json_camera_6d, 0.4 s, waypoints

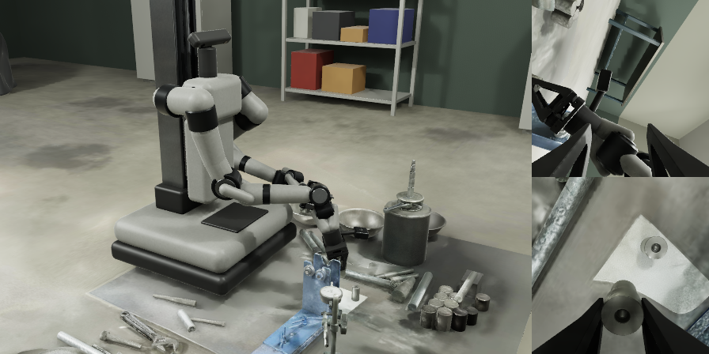R 239 279 1675, 31 88 36, 3 38 -93, 29. L 212 90 1793, 63 31 -71, 33 -94 -11, 44. Base. Camera 947, 0 -94 -34
{"right": {"position": [0.239, 0.279, 1.675], "rotation": [0.952, -0.293, -0.091, 0.027, 0.375, -0.927], "gripper": 0.029}, "left": {"position": [0.212, 0.090, 1.793], "rotation": [0.698, 0.168, 0.696, 0.334, -0.936, -0.108], "gripper": 0.044}, "base": [0.000, 0.000, 0.000]}

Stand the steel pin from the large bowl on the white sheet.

{"right": {"position": [0.243, 0.320, 1.685], "rotation": [0.968, -0.230, -0.099, -0.011, 0.355, -0.935], "gripper": 0.000}, "left": {"position": [0.212, 0.090, 1.794], "rotation": [0.695, 0.170, 0.699, 0.333, -0.937, -0.104], "gripper": 0.045}, "base": [0.000, 0.000, 0.000]}
